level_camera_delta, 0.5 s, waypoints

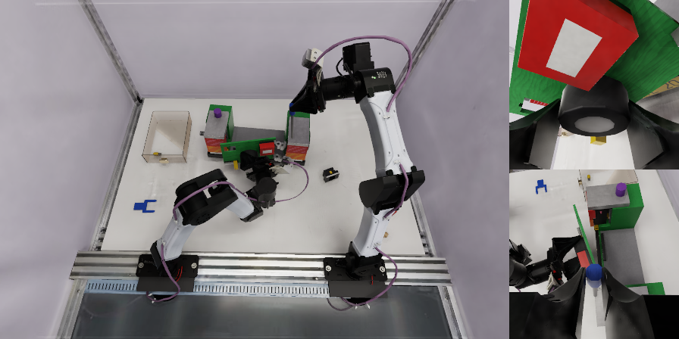R 110 595 557, -92 36 17, 19 3 98, 18. L -19 845 533, -14 -1 99, 50 86 8, 66. Camera 956, 0 87 50, 100 1 0

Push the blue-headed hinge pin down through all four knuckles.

R487498505505491511482 L500500500500500500459
